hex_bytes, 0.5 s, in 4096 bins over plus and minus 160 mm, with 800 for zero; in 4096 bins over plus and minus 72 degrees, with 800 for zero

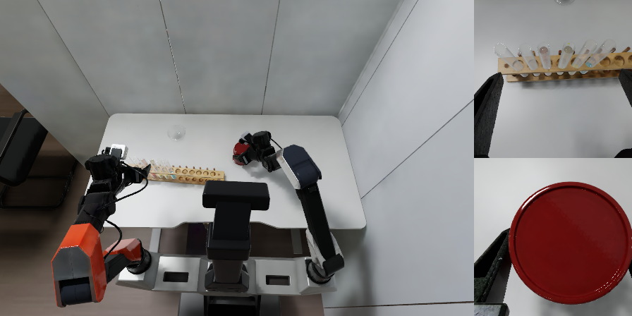R 39 977 619, -55 63 54, 70 0 71, 77. L -335 779 432, 8 59 81, 100 0 -10, 94. Camera 1041, 2 86 51, 100 -2 0

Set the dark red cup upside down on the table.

7D47FD8247FB8017F9000800800800800800800007
